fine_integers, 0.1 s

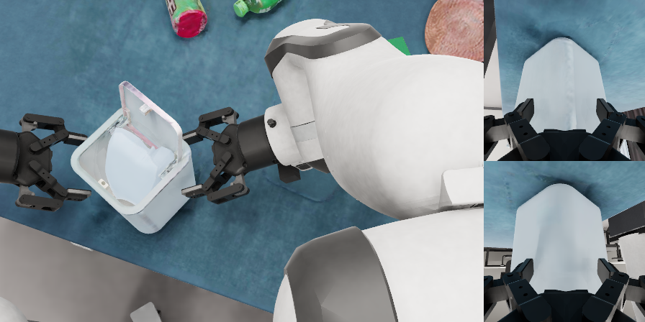R 361 112 116, -38 81 -45, -91 -41 3, 78. L 311 262 121, 31 -71 -64, 92 39 2, 78. Camera 125 -51 860, 34 10 -93, 29 -96 0
36141,11162,11636,-19139,12571,11987,7801,31135,26234,12112,12998,19374,-5884,7798

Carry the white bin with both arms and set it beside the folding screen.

38664,8908,11829,-18969,12580,11592,7853,30118,28573,11931,12697,19317,-6254,7853
